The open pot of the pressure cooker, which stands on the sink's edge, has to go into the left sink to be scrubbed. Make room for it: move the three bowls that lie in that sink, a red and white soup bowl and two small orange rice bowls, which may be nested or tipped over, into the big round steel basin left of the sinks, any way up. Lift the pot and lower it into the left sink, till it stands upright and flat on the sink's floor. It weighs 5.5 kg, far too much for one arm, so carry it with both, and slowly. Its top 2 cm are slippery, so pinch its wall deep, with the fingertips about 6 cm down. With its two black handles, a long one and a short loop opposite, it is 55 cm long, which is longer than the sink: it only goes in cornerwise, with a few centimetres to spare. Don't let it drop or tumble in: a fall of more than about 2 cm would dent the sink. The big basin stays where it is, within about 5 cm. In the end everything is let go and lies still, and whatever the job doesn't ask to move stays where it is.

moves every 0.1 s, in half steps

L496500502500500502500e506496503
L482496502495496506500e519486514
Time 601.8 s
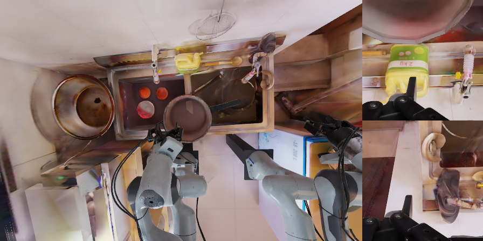C598 R628664241496588547400498495087e621618091 L466663232497588547400499495088e489619083

L459492504491492513500e539470530
L433488508484488521500e565452556
L408484513475486528500e584430586
L390482518465484531500e591412621
L379486523457484530500e588400653
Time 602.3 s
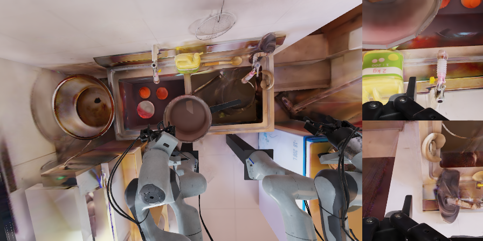C598 R628664241496588547400498495087e621618091 L454662232482590539402486487088e500613092

L371494530451484528500e573396684
L364506537446486523500e549398707
L362518541442490515500e517404725
L359532545441494505500e478414729
L357542545444496495500e441428725
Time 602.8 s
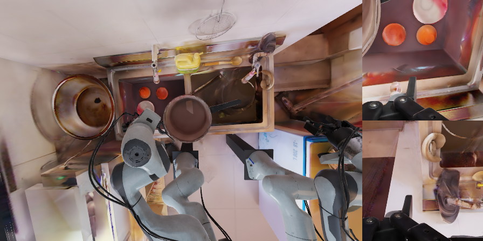C598 R628664241496588547400498495087e621618091 L431665235468594509406470485088e509599124

L357552543449498485500e406444710
L362556541456500476500e376460687
L366558536465502471500e353474657
L373552530475504466500e339488625
L381544525485504464500e335498591
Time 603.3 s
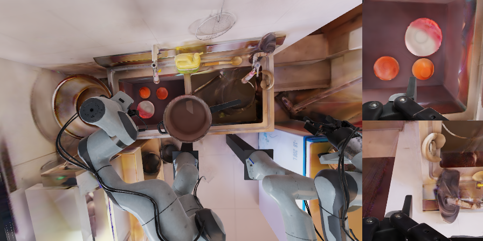C598 R628664241496588547400498495087e621618091 L407678238481597486403480490088e493593153

L390534518491504465500e341506563
L402524513497504468500e354512540
L417514510501504472500e373516524
L435506510502504478500e398516514
L455500508501504486500e427514509
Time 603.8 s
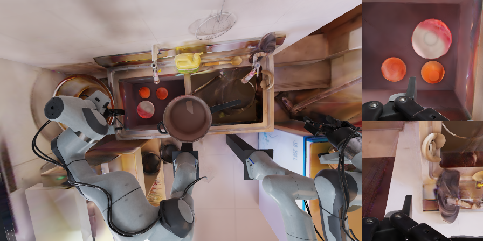C598 R628664241496588547400498495087e621618091 L391684239498599487401497490088e472594160

L475494508499504492500e453510504
L487490505498504496500
L494486503496504498500
L496488502496504498500
L496488500
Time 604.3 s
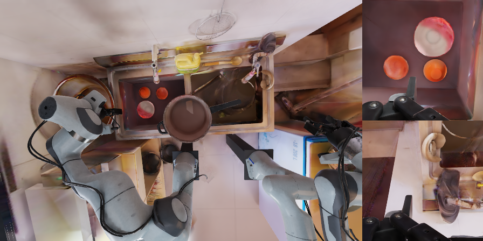C598 R628664241496588547400498495087e621618091 L389684240501599487400499490088e468595160

L494492499
L494494499
L494496501
hold
hold
